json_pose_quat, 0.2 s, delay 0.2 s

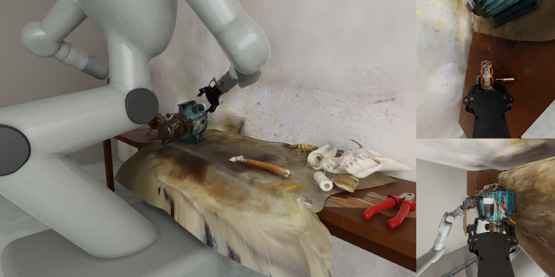R 374 108 186, 3 86 -51, 15 -50 -85, 69. L 321 462 94, 68 -14 -72, -73 -26 -63, 30. Camera -341 -796 283, 62 76 -21, 78 -63 0
{"right": {"position": [0.374, 0.108, 0.186], "rotation": [0.494, -0.866, -0.060, -0.051], "gripper": 0.069}, "left": {"position": [0.321, 0.462, 0.094], "rotation": [0.170, -0.721, 0.584, -0.332], "gripper": 0.030}}

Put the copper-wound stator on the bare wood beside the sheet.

{"right": {"rotation": [0.494, -0.866, -0.060, -0.052]}, "left": {"position": [0.331, 0.462, 0.091], "rotation": [0.181, -0.715, 0.581, -0.345], "gripper": 0.000}}
